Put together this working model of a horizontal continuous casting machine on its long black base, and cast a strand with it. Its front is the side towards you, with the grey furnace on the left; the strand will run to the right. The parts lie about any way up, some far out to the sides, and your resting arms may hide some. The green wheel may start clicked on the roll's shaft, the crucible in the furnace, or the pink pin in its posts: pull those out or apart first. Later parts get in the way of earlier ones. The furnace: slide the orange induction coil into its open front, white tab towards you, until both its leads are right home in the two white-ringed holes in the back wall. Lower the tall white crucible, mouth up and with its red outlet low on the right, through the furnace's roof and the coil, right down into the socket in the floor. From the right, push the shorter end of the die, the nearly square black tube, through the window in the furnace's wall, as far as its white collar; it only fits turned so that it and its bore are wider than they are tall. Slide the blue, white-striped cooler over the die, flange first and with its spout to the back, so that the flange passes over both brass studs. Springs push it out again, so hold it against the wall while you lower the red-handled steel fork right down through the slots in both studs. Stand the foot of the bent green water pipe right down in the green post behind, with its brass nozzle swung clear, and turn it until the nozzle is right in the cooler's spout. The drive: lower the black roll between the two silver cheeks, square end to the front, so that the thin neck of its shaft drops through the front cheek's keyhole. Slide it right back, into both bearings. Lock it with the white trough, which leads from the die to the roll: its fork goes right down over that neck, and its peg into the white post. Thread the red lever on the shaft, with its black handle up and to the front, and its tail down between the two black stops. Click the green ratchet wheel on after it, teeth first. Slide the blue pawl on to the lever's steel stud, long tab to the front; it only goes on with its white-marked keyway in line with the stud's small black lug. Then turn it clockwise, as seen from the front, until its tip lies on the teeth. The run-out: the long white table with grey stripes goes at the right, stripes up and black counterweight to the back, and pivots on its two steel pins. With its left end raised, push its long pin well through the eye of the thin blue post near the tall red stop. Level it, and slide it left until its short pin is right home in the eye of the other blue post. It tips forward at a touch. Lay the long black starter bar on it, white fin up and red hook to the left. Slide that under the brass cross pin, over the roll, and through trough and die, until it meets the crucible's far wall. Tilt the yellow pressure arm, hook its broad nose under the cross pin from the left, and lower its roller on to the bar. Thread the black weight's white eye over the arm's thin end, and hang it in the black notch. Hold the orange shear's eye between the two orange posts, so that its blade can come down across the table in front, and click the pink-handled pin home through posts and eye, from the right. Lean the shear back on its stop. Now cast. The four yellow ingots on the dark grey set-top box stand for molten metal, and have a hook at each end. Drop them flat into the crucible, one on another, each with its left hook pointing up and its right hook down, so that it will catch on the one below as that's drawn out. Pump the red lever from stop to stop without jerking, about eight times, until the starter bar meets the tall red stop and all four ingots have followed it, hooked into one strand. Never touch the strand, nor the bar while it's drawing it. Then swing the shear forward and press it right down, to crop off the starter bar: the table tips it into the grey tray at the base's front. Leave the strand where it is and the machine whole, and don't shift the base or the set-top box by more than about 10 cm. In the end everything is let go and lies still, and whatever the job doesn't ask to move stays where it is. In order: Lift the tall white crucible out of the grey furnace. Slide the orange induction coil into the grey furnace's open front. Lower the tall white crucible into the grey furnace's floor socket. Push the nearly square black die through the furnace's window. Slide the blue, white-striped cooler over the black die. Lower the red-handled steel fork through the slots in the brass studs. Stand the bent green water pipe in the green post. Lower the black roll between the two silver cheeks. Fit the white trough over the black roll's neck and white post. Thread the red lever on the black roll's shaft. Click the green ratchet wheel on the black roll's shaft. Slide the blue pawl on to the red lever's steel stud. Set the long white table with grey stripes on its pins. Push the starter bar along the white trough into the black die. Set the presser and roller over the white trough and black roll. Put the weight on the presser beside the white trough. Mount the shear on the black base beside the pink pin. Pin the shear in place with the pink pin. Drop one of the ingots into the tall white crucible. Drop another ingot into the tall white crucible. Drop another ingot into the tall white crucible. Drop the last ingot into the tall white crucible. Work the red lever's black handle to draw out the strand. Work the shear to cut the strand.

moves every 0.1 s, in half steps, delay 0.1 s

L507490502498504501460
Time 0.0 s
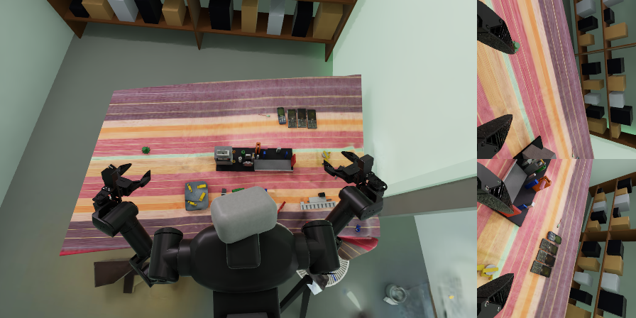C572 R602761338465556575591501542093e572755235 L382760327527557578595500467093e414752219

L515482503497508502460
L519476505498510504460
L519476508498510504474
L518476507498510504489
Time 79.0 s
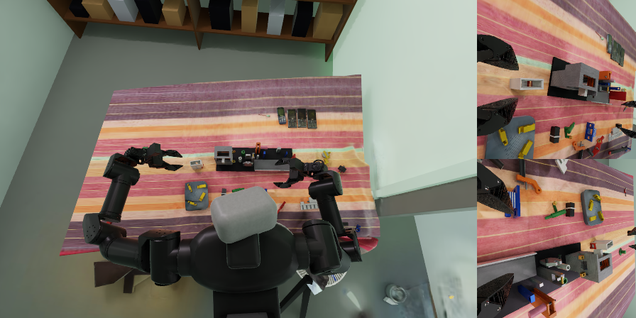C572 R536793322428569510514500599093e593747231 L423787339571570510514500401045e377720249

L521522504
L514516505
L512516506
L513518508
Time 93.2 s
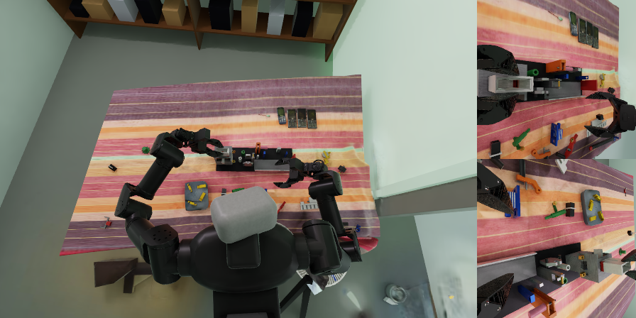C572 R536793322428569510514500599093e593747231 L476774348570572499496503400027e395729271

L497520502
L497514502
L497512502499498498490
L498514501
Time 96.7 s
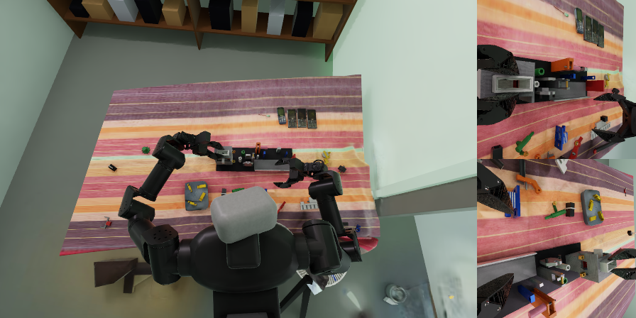C572 R536793322428569510514500599093e593747231 L476783348571571498496501400032e397732269

L500502500500500500506
L499502498
hold
hold
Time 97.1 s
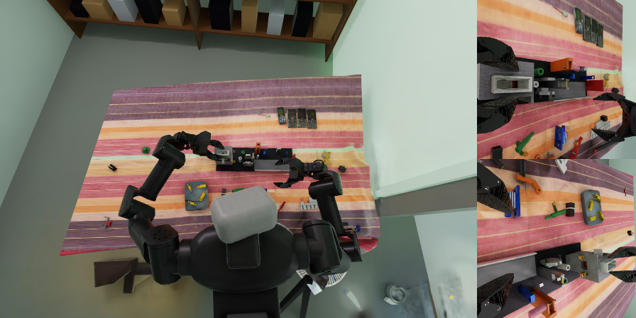C572 R536793322428569510514500599093e593747231 L476783348571571498496502400041e397732270

hold
L490492500
L481484502
L477476503
L481476502
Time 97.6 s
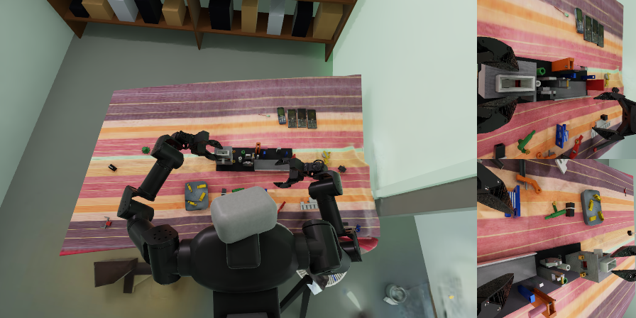C572 R536793322428569510514500599093e593747231 L473782348571571498496501400041e396731269

L480480500
L478484497502500499500
L474486495
L472486493500502497500
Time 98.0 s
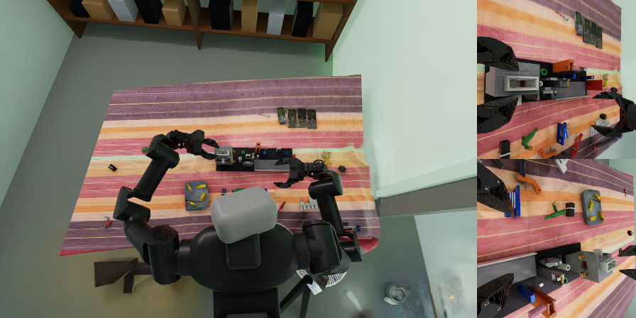C572 R536793322428569510514500599093e593747231 L469778348571571499496502400041e393729268

L472486493
L471488495502500496500
L475490494
L476496491500502497500
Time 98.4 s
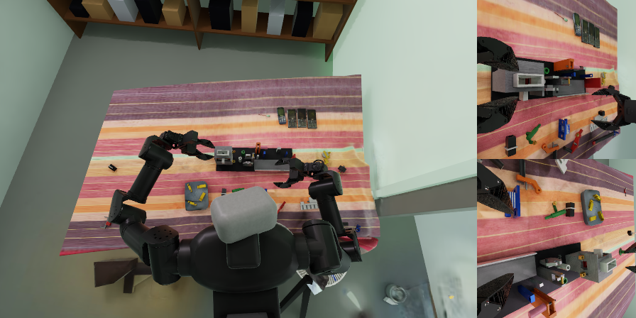C572 R536793322428569510514500599093e593747231 L464776347572569499495503400041e390728265

L478500487502504496500
L472506486502502496500
L472506486502502496500
L472506486502502496500
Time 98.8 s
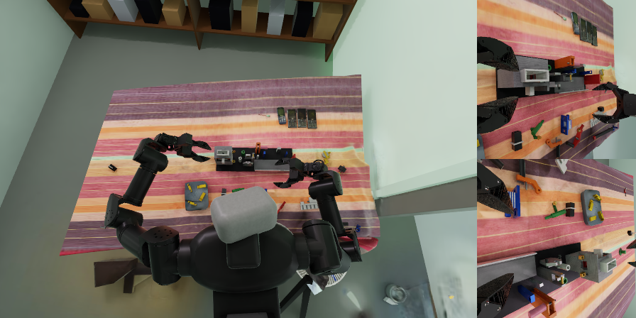C572 R536793322428569510514500599093e593747231 L459776344574567498493505400041e388727262

L472506486501502494500
L472506486501502494500
L476506488
L476504488502500496500
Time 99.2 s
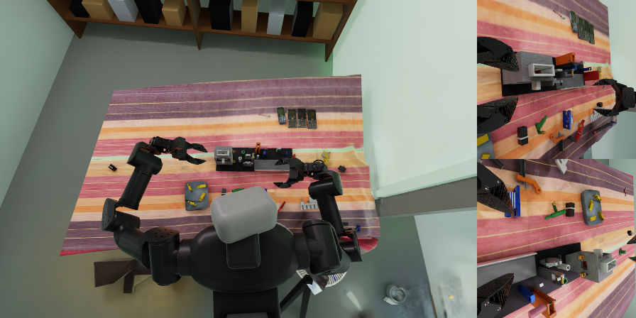C572 R536793322428569510514500599093e593747231 L454777341576565497491507401041e386727259

L475504487502502493500e497506482
L470506487e498506481
L473506488502500496500
L475506487504502495500
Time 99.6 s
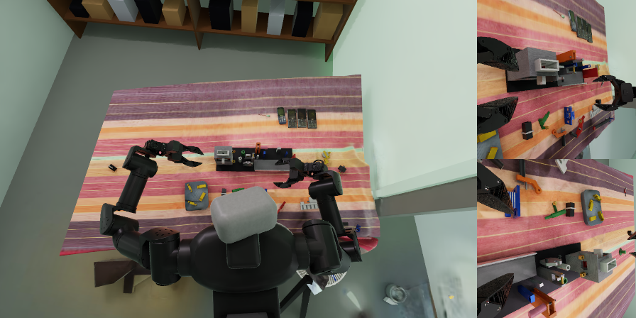C572 R536793322428569510514500599093e593747231 L449778339578562497490509401041e385727256

L471506485
L472506486499502496500
L476504488502502496500
L477506490500498497500
